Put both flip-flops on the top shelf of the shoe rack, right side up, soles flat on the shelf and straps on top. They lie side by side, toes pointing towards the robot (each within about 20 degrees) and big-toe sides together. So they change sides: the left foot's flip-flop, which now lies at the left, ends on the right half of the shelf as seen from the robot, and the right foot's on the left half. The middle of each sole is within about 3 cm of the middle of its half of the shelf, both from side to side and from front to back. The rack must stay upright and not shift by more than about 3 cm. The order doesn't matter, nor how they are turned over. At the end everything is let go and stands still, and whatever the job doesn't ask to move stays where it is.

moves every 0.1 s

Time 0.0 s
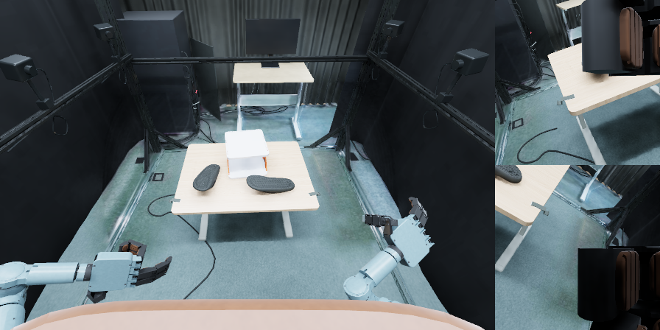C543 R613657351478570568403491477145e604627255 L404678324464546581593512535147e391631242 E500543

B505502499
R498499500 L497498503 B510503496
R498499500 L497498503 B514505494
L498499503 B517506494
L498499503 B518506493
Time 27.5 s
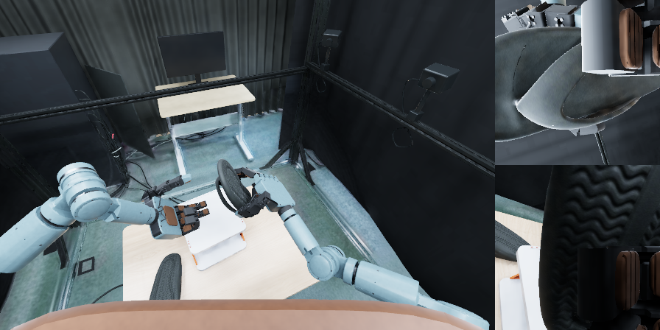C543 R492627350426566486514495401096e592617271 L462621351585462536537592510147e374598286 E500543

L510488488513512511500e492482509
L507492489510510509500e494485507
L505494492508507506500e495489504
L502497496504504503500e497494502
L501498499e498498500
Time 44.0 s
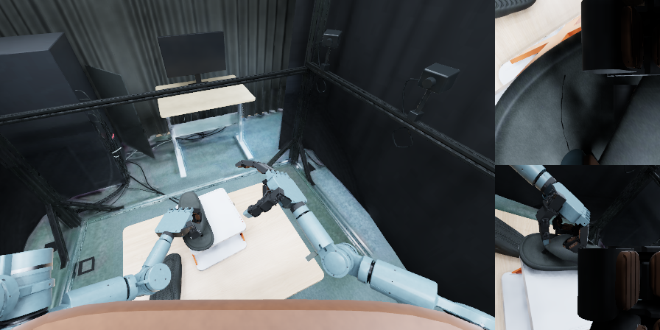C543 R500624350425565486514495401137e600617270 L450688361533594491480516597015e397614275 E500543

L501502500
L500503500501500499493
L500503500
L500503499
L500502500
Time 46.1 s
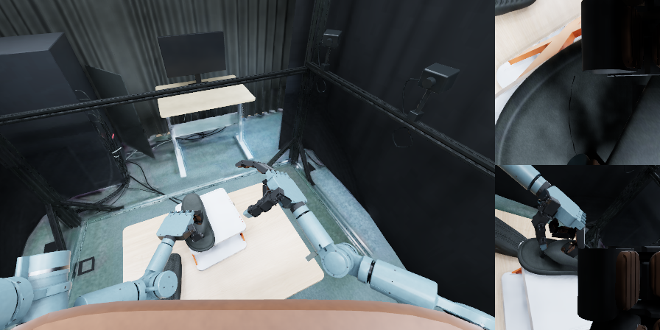C543 R500624350425565486514495401137e600617270 L450690361532595495477514596032e405615274 E500543

L495493497503493500527
L495495499503493501522
L495498499502495501528
L495500498501497500522
L492500498501498500526
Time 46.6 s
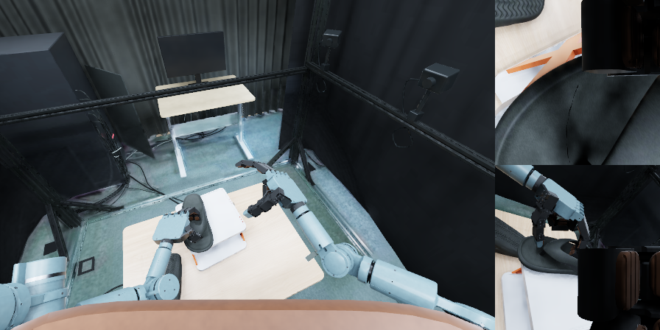C543 R500624350425565486514495401137e600617270 L447689360531595502467509594081e403616272 E500543

L491500498501500500519
L493494498500500500509
L498488499
L499486500
L500492499
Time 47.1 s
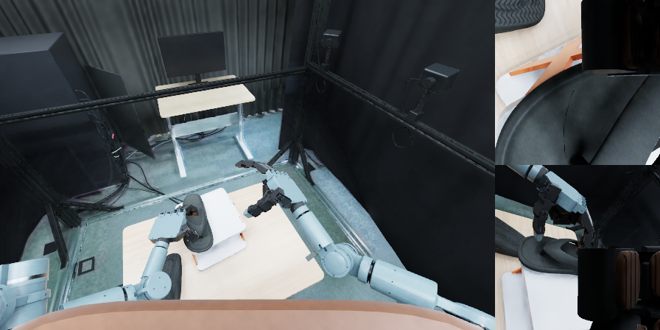C543 R500624350425565486514495401137e600617270 L445685359531595502467509594094e395617271 E500543

L499492499
L499487500
L499486500
L500492500
L500492500500500500506
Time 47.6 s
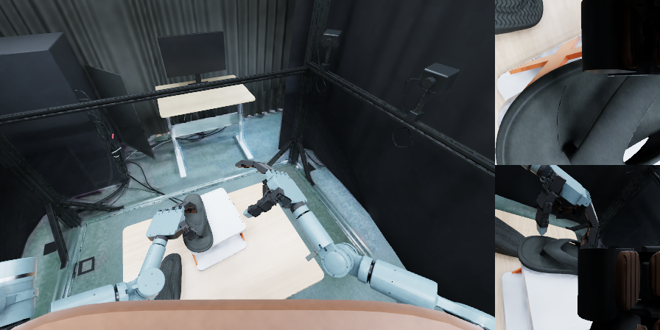C543 R500624350425565486514495401137e600617270 L445680359531595501467509594096e390616271 E500543

L499487499500500500506
L499485500
L500492500
L500498500
hold
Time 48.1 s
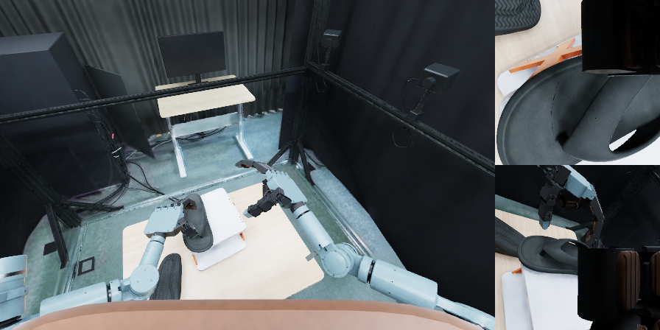C543 R500624350425565486514495401137e600617270 L445675359531595501467509594099e386614272 E500543

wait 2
L498499501501500501500e500500500
L496498502503502502500e497498501
L493496502506505504500e494496503
L489493503509507507500e491495504
L489491502511509508500e489493504
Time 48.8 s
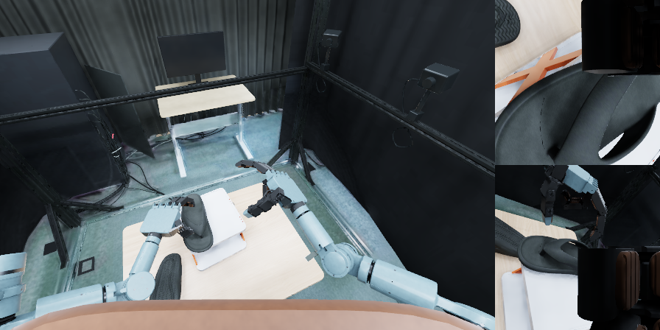C543 R500624350425565486514495401137e600617270 L442673359525596510475496597099e383613273 E500543

L490490500512513509500e487492505
L491490497513517511500e485490506
L493491492513519512500e484488507
L496493485511522512500e483487507
L497497478509526512500e482486506
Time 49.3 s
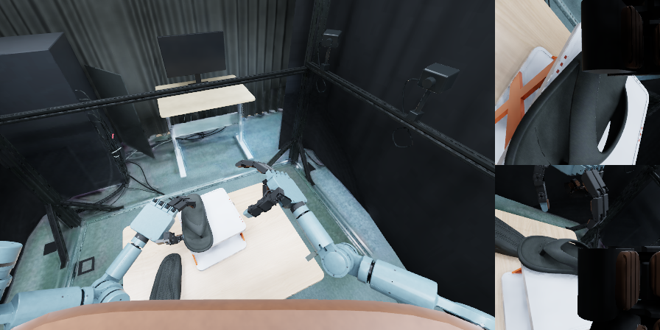C543 R500624350425565486514495401137e600617270 L439668354514596525516473595099e375607276 E500543

L495504471507528513500e482485506
L491511463504528514500e483484506
L486516457500529515500e483483506
L479520453497528516500e483483506
L472522452495526516500e485484505
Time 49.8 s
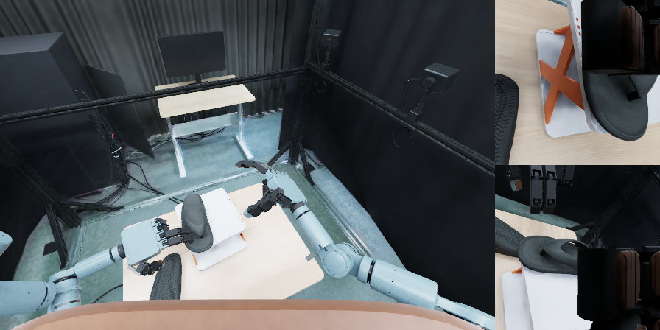C543 R500624350425565486514495401137e600617270 L432675330502598521570484570099e366599280 E500543

L466523452493524516500e487485504
L462521456492521515500e489487503
L462517462492517514500e491488503
L465513469493513512500e492489502
L473508477494510509500e495493501
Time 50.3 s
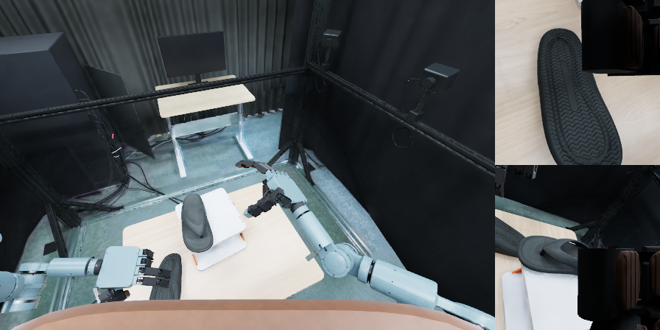C543 R500624350425565486514495401137e600617270 L413685308482598509590513542099e361592281 E500543

L484505488497505505500e497496501
L494501497e499499500
hold
hold
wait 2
L500505503
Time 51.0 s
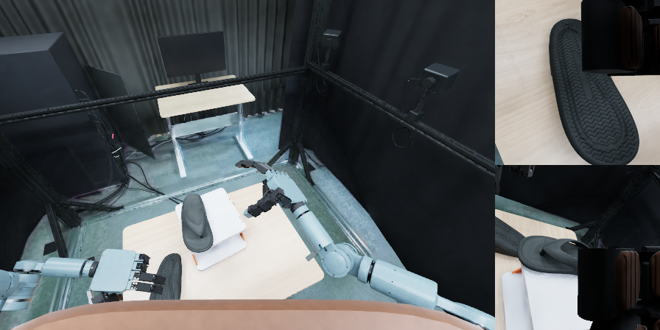C543 R500624350425565486514495401137e600617270 L409686307479598508590516539100e361593281 E500543

L500510506
L501512506500501500506
L500512507500501500506
L501512506500500500505
L502513505
